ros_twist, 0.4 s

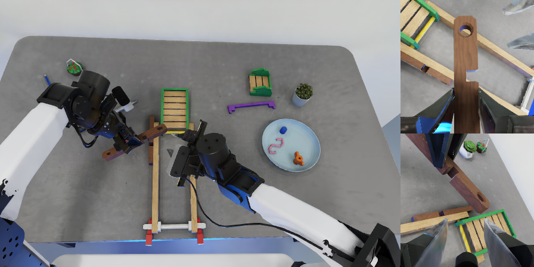R 331 16 188, 62 61 -49, 76 -33 56, 36. L 339 114 182, 7 -55 -83, -82 -51 27, 24. Camera 3 -1 842, 48 -7 -88, -1 -100 8

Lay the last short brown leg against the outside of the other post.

right_twist: {linear: {x: -0.003, y: 0.016, z: 0.001}, angular: {x: -0.29, y: -0.58, z: 0.29}}
right_gripper: {position: 0.036}
left_twist: {linear: {x: 0.000, y: -0.001, z: 0.000}, angular: {x: 0.00, y: 0.00, z: 0.00}}
left_gripper: {position: 0.000}
